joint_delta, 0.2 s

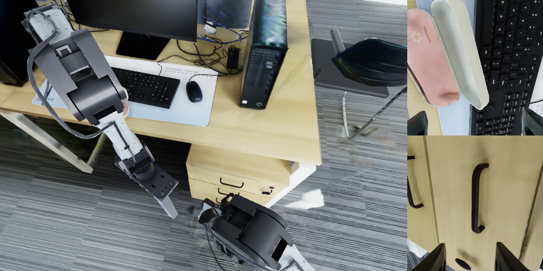R joints 88 154 53 44 48 -41, 137 51 -179, 76 33 -56, 51 24 83, 41. L joints 73 88 74 -65 10 -46, 118 600 149, 22 15 -96, 85 45 26, 75. Camera -87 10 683, 40 30 -87, 60 -80 0

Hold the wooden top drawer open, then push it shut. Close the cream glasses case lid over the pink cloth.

R503507509500517502499 L517520519497495462494
